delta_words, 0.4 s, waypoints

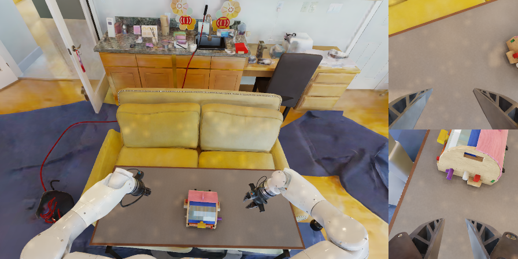R 320 1079 437, -42 91 -3, -22 -6 97, 27. L -249 1041 488, 12 94 32, 94 0 -35, 59. Camera 1451, 2 74 67, 100 -3 0

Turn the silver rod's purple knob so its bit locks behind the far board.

R left 113 down 111 near 37 tipaway 1 cw 15 tipleft 21 close 1 L right 0 tipaway 0 open 1
